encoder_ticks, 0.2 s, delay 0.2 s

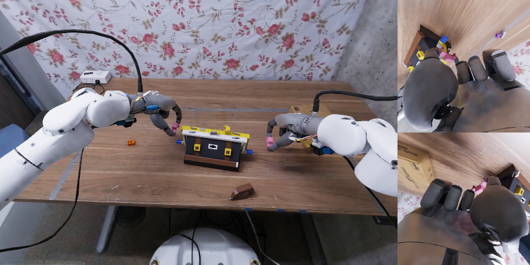R joints -63 -69 -18 -139 -25 -42 30, 466 -206 113, 3 19 -98, -97 23 1, 40, tips -43 -136 237, -43 -189 238, -13 -138 139, 5 -143 129, 24 -149 124. L joints 46 50 24 -117 39 1 -36, 520 115 127, -1 -17 -99, 99 -16 2, 40, tips -59 143 226, -59 194 226, -25 148 130, -6 153 123, 13 163 111. Camera 39 18 617, 69 2 -73, 1 -100 -1
1335,1267,1841,465,1765,1566,2393,40,-43,-136,237,-43,-189,238,-13,-138,139,5,-143,129,24,-149,124,2569,2619,2320,713,2495,2062,1636,40,-59,143,226,-59,194,226,-25,148,130,-6,153,123,13,163,111

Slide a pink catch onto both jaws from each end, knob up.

1399,1294,1780,443,1707,1561,2440,0,-43,-136,237,-42,-188,238,-13,-139,139,5,-144,129,24,-149,124,2569,2619,2320,713,2495,2062,1636,0,-59,143,226,-59,194,226,-25,148,130,-6,153,123,13,163,111
